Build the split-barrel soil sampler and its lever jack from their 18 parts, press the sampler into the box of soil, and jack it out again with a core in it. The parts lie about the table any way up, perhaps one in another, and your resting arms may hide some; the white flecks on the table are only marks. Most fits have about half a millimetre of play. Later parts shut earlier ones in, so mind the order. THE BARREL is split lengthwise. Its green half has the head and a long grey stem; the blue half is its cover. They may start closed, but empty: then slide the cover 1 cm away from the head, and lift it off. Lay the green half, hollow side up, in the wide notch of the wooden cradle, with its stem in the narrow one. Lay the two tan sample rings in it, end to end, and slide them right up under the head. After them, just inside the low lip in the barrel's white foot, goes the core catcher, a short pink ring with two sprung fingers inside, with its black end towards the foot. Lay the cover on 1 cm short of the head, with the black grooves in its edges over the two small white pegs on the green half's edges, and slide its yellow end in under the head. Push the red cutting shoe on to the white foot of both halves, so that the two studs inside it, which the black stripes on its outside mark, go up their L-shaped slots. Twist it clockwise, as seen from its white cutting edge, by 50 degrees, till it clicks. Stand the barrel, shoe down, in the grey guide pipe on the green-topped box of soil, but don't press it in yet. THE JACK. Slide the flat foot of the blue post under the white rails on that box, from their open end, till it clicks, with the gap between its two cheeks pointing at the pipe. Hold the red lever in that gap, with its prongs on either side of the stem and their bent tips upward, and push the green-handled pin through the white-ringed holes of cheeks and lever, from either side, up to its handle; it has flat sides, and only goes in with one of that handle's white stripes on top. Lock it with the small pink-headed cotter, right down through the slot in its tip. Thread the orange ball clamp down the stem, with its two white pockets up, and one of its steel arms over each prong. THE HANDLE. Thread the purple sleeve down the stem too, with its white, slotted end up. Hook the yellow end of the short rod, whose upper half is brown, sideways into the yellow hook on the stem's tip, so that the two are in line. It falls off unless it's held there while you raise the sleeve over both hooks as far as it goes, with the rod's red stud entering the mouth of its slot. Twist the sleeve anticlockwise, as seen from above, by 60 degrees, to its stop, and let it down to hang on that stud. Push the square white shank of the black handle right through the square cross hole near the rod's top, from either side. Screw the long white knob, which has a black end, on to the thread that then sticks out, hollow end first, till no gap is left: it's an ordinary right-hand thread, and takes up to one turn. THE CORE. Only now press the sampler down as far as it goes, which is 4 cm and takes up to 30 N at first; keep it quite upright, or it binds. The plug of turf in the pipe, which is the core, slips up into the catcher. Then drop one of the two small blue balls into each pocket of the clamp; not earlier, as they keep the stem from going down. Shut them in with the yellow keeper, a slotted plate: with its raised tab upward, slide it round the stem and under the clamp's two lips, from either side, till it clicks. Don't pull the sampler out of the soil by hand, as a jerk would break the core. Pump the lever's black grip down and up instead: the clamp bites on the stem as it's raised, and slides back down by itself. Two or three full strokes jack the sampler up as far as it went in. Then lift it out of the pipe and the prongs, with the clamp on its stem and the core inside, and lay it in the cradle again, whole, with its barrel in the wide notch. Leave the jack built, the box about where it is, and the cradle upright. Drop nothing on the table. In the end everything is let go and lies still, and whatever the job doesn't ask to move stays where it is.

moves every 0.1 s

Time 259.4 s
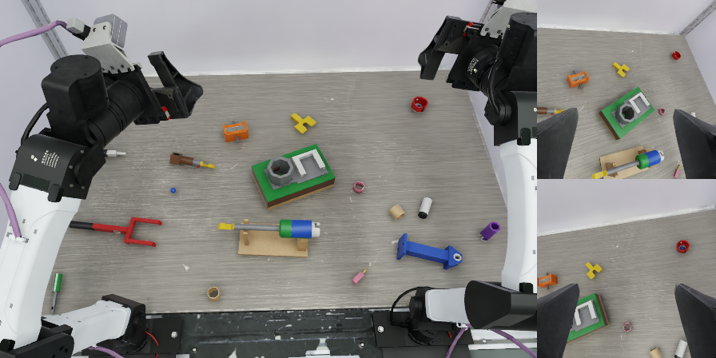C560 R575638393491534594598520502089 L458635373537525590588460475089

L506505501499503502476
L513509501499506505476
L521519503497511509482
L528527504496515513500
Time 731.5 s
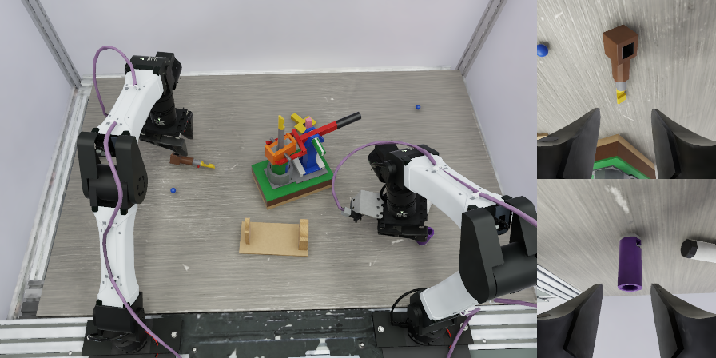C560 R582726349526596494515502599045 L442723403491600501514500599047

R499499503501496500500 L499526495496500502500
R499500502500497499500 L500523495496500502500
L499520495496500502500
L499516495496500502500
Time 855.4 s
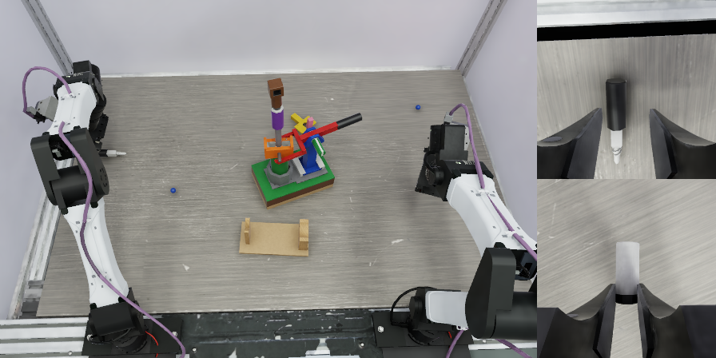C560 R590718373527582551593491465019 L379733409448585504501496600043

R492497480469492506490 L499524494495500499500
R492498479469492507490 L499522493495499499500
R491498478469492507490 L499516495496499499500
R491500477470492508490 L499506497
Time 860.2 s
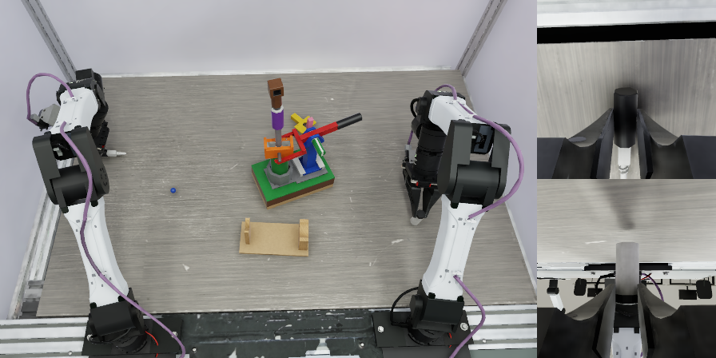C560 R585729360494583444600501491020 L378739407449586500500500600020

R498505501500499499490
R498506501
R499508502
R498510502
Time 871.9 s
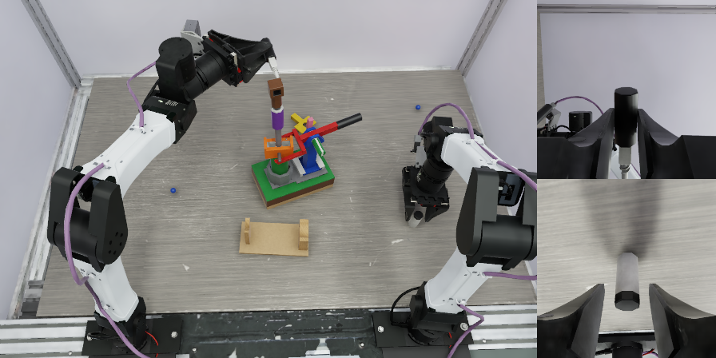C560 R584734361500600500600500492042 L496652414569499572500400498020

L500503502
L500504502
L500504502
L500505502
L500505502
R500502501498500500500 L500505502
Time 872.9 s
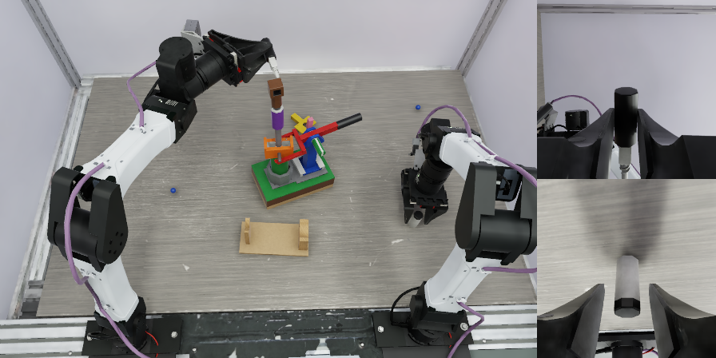C560 R584735360500600496600500492042 L496652414569499572500400499020

R501497506 L500502501
R501497506
R501497506
R501498505
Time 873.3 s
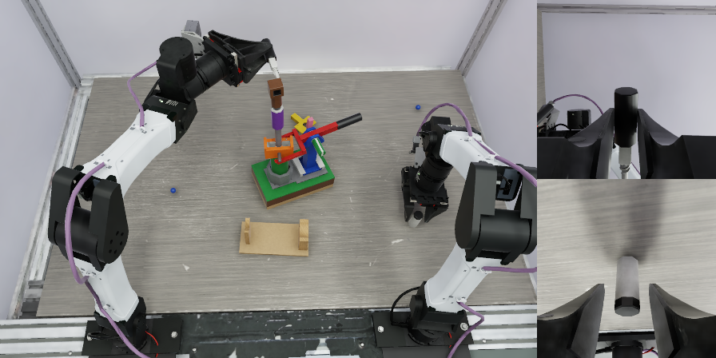C560 R585735361500600497600500492042 L496652414569500572500400499020

hold
hold
R500500499499500499468
R500500500500500499468
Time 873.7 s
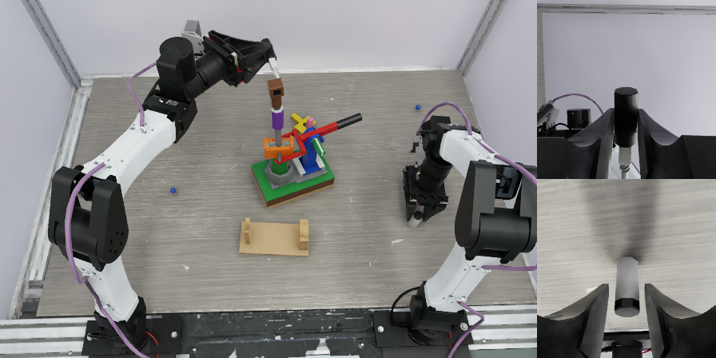C560 R585735361500600496600500492027 L496652414569500572500400499020

R500500500500500499476
R500500501500500500491
R500500500500500500491
R500500501500500500491
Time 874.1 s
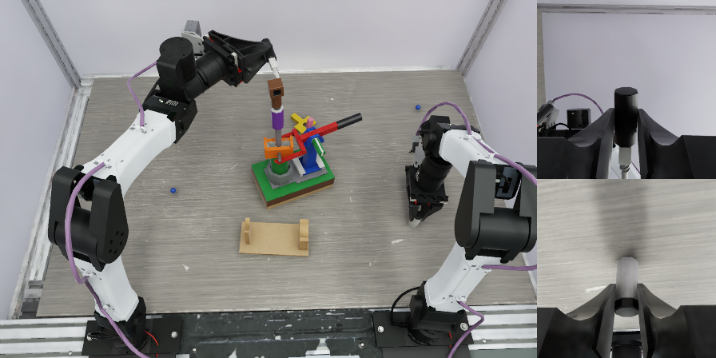C560 R585735361501600496600499492020 L496652414569500572500400499020

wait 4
R501493503501500500490
R503486507503501500490
R502476507503500499490
R502469505502499498490
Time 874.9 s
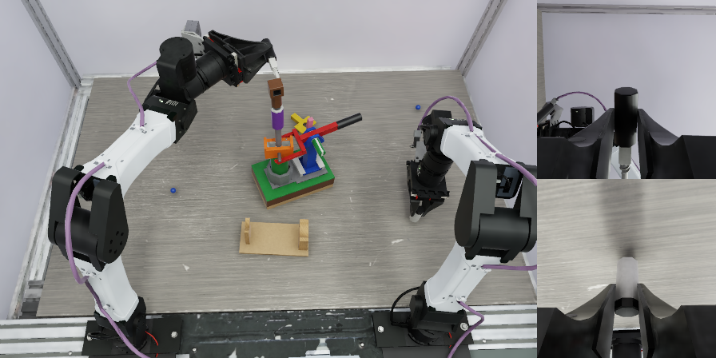C560 R585731364501600498600499492020 L496652414569500572500400499020

R500462505504492495490
R499457506506486492490
R496460507508480491490
R496465509509476490490
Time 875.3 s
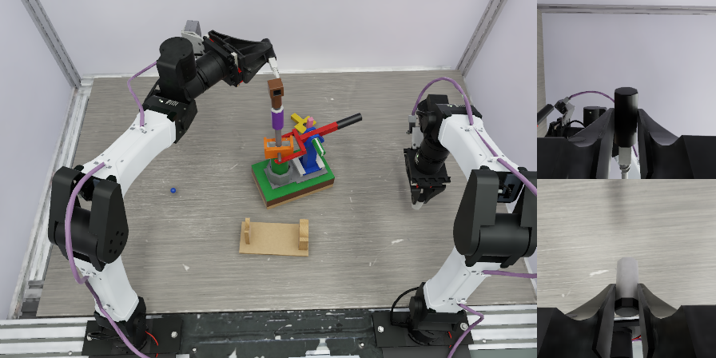C560 R583721367507600504600493503020 L496652414569500572500400499020

R497475507508475489490
R497482507507475489490
R497483510508475488490
R497483513509475488490
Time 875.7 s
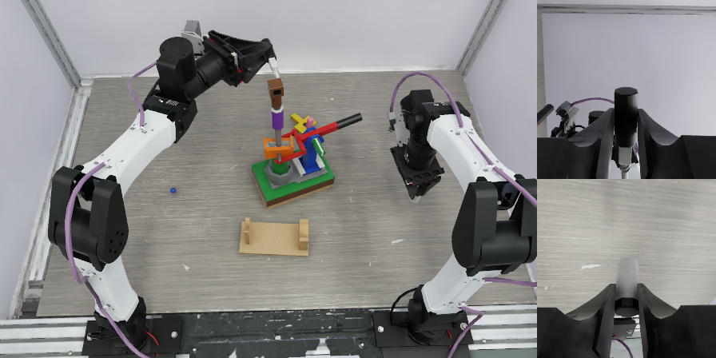C560 R580717369514598510595484526020 L496652414569500572500400499020

R496482517511475488490
R494481520513475488490
R493480522514475488490
R491480523515475488490
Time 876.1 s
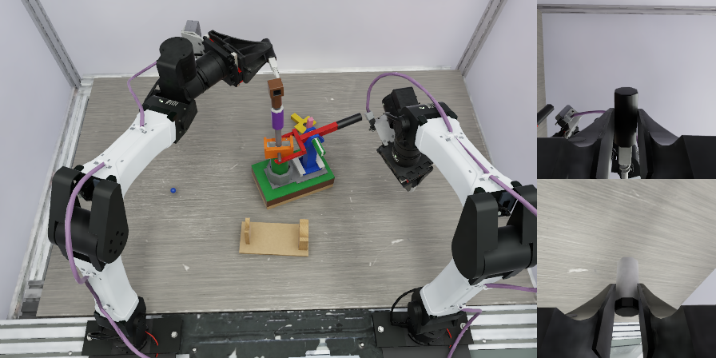C560 R576712373519595523585472545020 L496652414569500572500400499020

R490481522514475488490
R489481521514476487490
R488480521514476487490
R486478521515477487490
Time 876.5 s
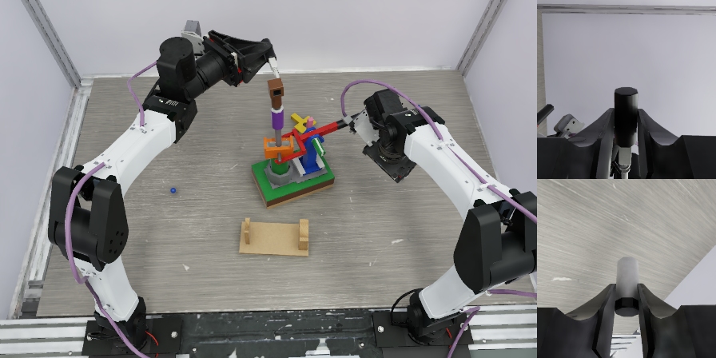C560 R570708377521591537569460560020 L496652414569500572500400499020

R485476520516477487490
R484474520517477487490
R482472519517478486490
R481470519517478486490
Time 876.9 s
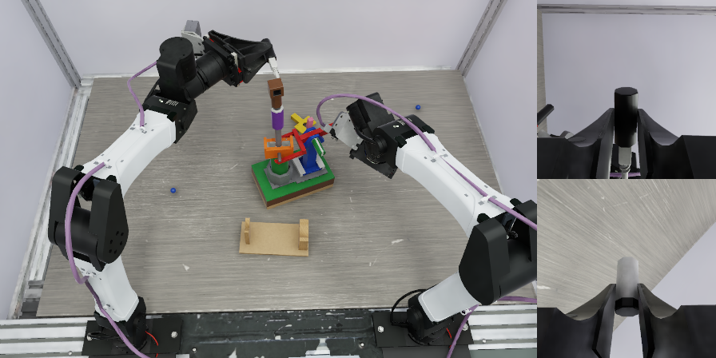C560 R564702381520583552549446569020 L496652414569500572500400499020

R479468517518479486490
R478467515518480486490
R477465513519480486490
R476462512520481487490
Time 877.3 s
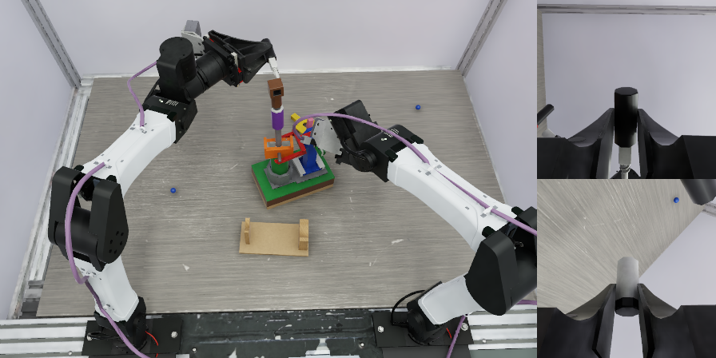C560 R556696383517575564529434570020 L496652414569500572500400499020

R475460509520482487490
R474458506520482487490
R473456503521483487490
R473455500522483487490
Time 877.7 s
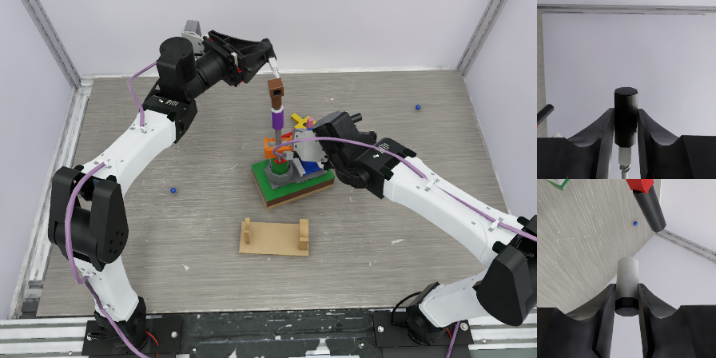C560 R545686383509562578504422562020 L496652414569500572500400499020

R474454497522484487490
R473452495523485488490
R472451492524486488490
R471451489524487489490
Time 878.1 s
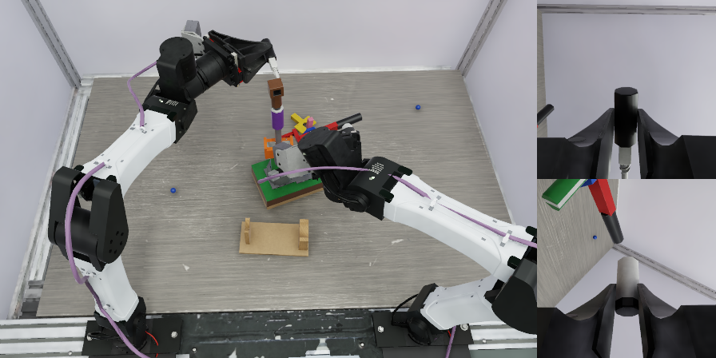C560 R534676379499547588483413546020 L496652414569500572500400499020

R470451486524488489490
R469450484525489490490
R469455483524490491490
R469459483523492493490
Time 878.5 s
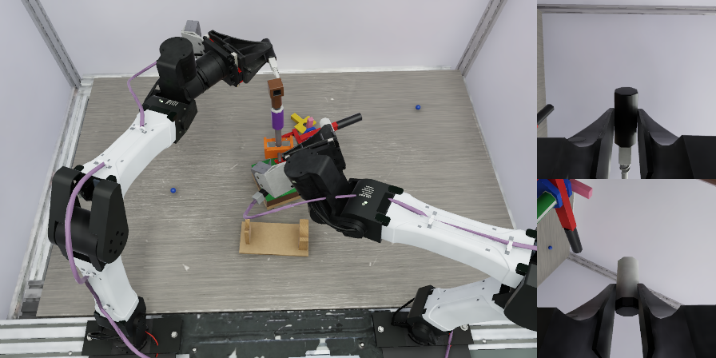C560 R522666373488531594466409525020 L496652414569500572500400499020

R476465487520494495490
R473472490519495497490
R471481493517495497490
R468488494516495497490
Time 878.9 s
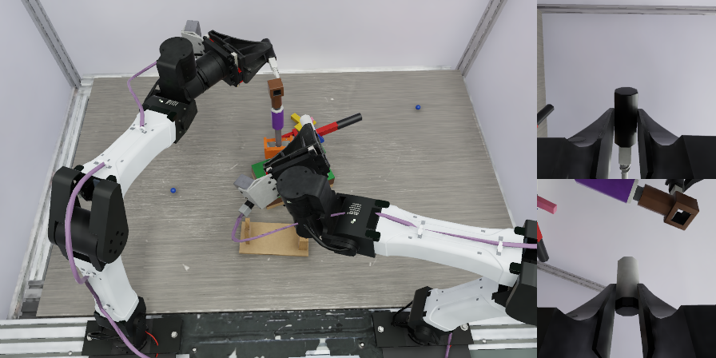C560 R513660369482518597461409510020 L496652414569500572500400499020

R470491495514496498490
R483490497511498500490
R490489503509499502490
R495491506508500503490
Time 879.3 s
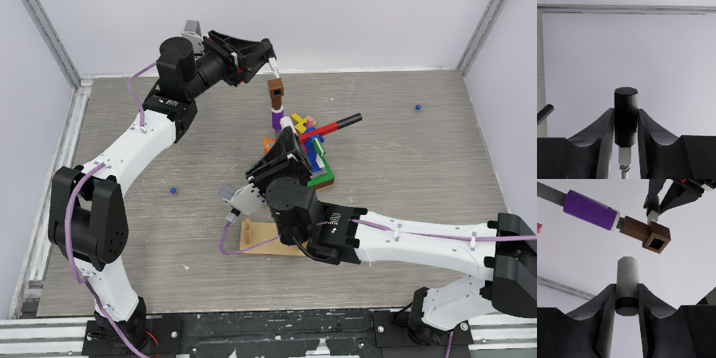C560 R504660367477510597456410499020 L496652414569500572500400499020

R494496509507500503490
R493500509506499502490
R495500509505499502490
R498498508504499503490
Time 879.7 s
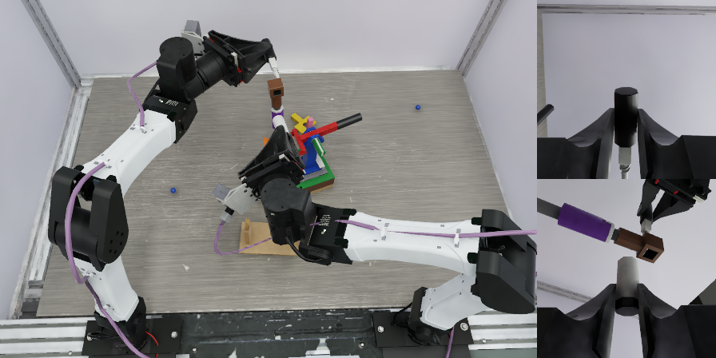C560 R501661368476507597455411496020 L496652414569500572500400499020

R501497510504500503490
R502498511503500503490
R503499513503500503490
R503498510503500503490
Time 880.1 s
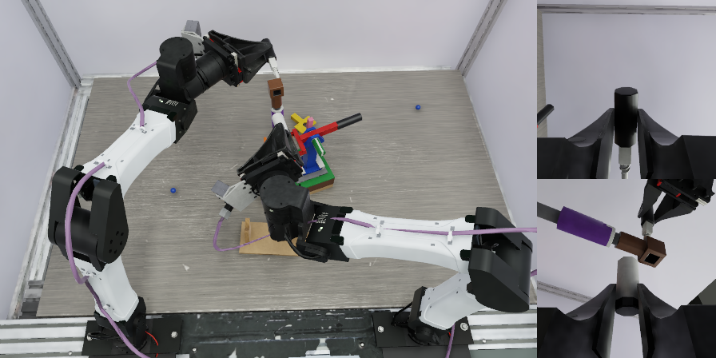C560 R501661371477507597454411495020 L496652414569500572500400499020

R503496508503499504490
R502496505503499504490
R502496504502499504490
R503497504502499503490
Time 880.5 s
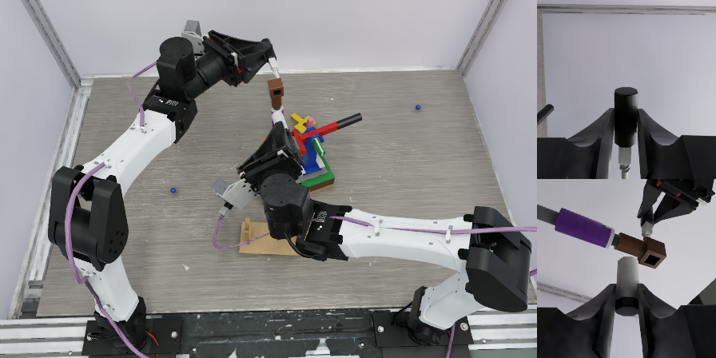C560 R501661371477506597455411495020 L496652414569500572500400499020

R503497504502499503490
R503497504502499503490
R502497502502500503490
R501496501
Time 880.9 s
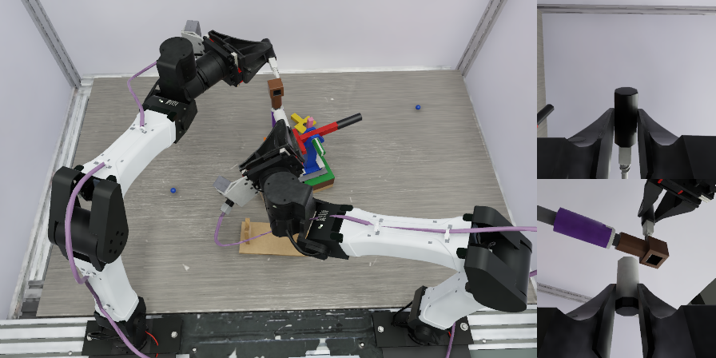C560 R501661372477504597456410494020 L496652414569500572500400499020

R500497499
R500499499
hold
hold
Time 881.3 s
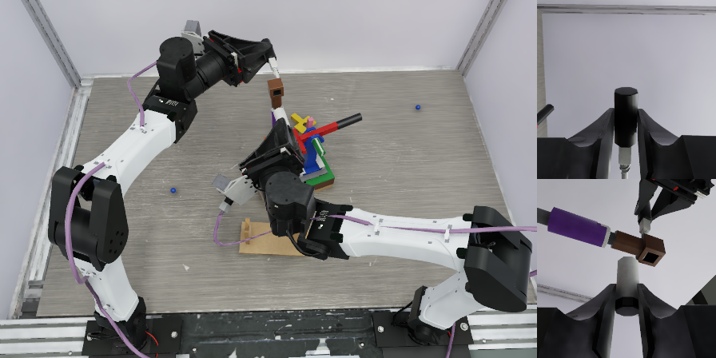C560 R501660372477503597458410493020 L496652414569500572500400499020

hold
R499497502 L497502498499501499490
R498494505501500501490 L495503496498503498490
R498494505 L495503496498503498490
R498495508 L496504494498504498490
R497496509501501502490 L494503495498503497490
R496496508 L493502496498502497490
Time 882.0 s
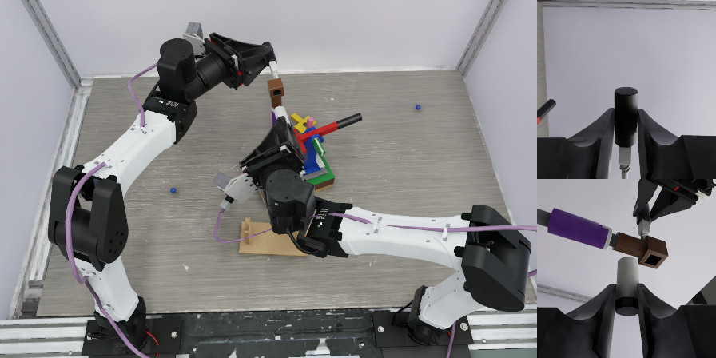C560 R502661374477503597457410493020 L496654413571501570501400501020

R496496508 L493500497498501497490
R497494509501501503490 L494498497499501497490
R498491508501501504490 L495496497499501497490
R498491508501501503490 L495496497
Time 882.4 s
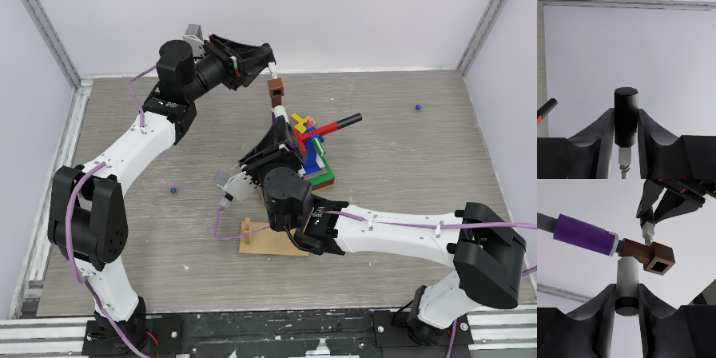C560 R501662376478504598457410494020 L496655413571501570500400501020

R497492508501501503490 L495497497
R497492506501500503490 L495497498
R497492505501500503490 L496496498
R497491503501500503490 L498494497
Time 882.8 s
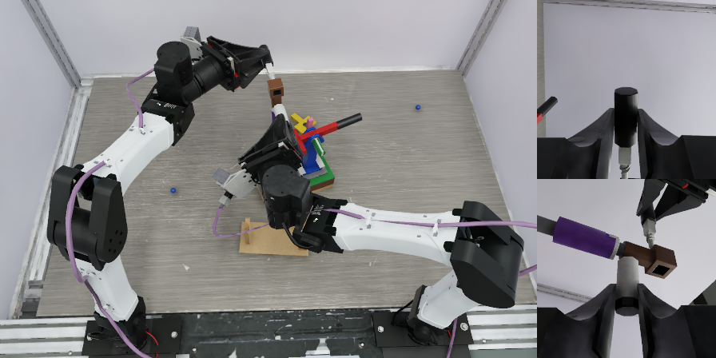C560 R501663377479504598457410494020 L495655413572501570498400503020

R497491503501500503490 L500493497
R498491503501500503490 L500494497
R498492503501500503490 L500495498
R499496502 L500497499
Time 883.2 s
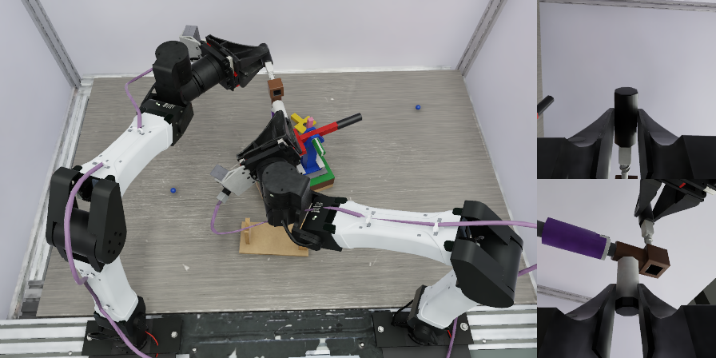C560 R501660377479502598459409493020 L494654413572500570497400502020

hold
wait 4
L503501498
L504501495500501500490
L504501496
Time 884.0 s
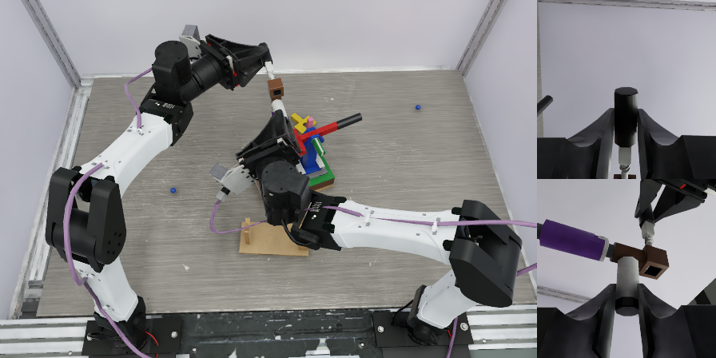C560 R500660377479502598459409493020 L494654413572500570497400502020

L505501494
L505500493
L505500491
L504500491500501500490
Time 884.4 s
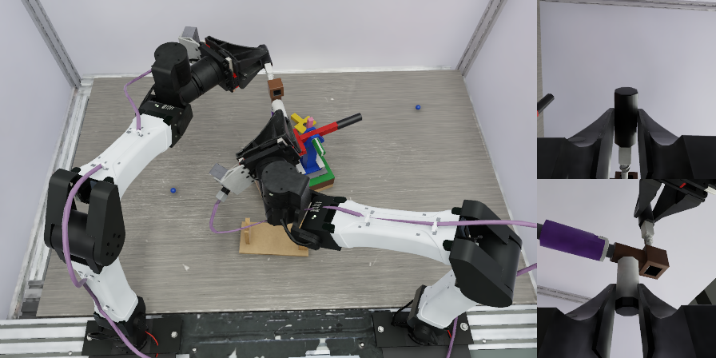C560 R500660377479502598459409493020 L494654412572500570498400503020

L504499491
L505499492
L506500494
L506501495
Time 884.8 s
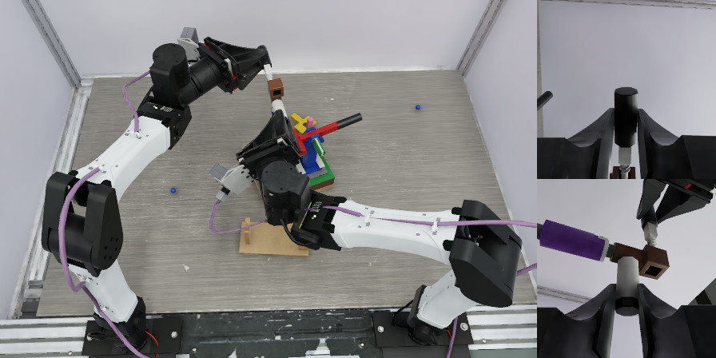C560 R500660377479502598459409493020 L494653410572500569497400502020

L506502496
L505502496
L505502497
L505501497
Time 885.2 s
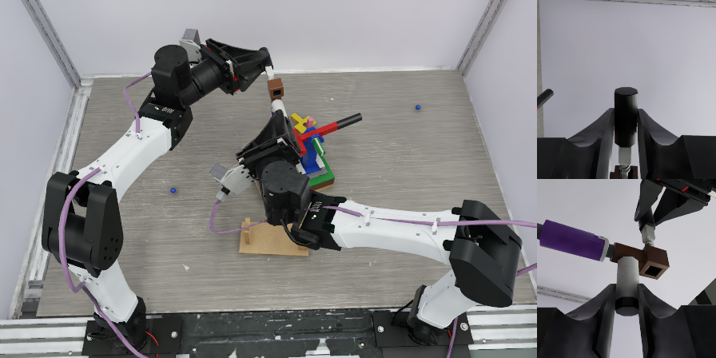C560 R500660377479502598459409493020 L495654410573500569498400503020

L503499499
hold
hold
hold
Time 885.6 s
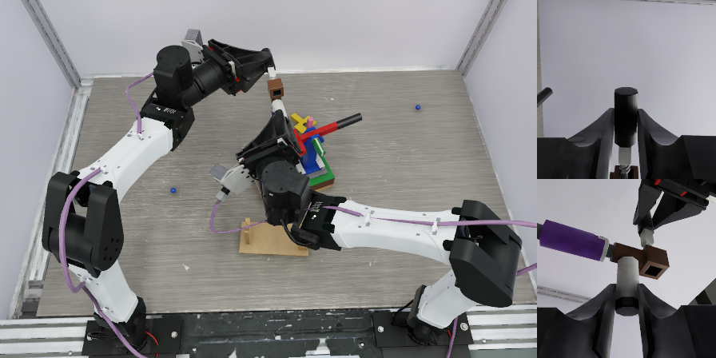C560 R500660377479502598459409493020 L496654409573500568498400503020

hold
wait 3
L498499500
L497500501
L498500501
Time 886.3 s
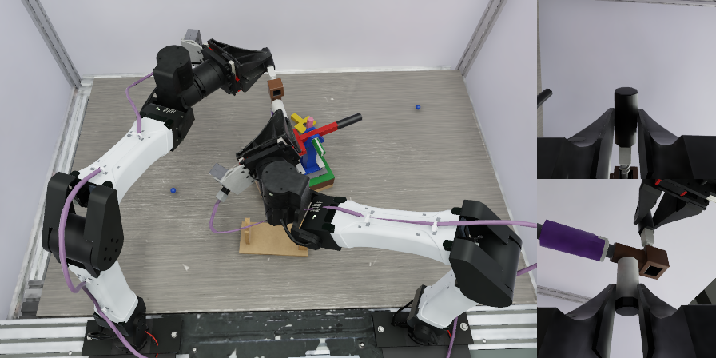C560 R500660377479502598459409493020 L496654409572500569497400502020

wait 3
L502501498
L504501496500502501490
L504501494
L503501494
L502501492
L503502492
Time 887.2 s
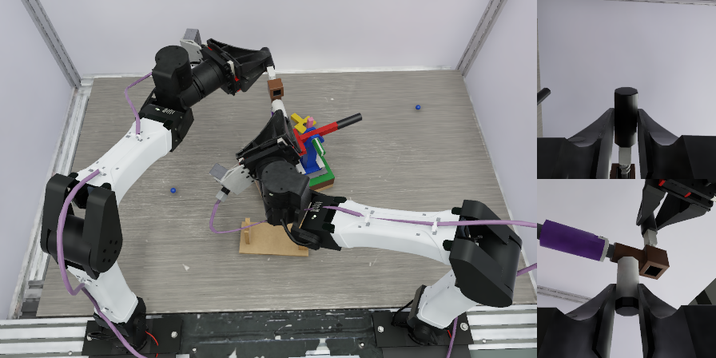C560 R500660377479502598459409493020 L495653408572499569497400502020

L504503492
L504504494499502501490
L504504495
L504504496
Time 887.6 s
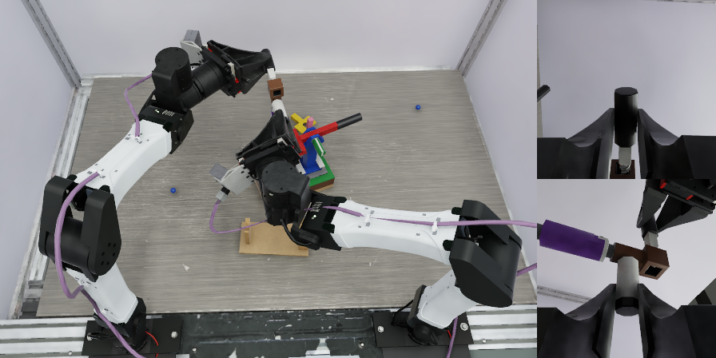C560 R500660377479502598459409493020 L496653407573499569497400502020

L503504496
L503504497
L503504497
L502503498
L502502498
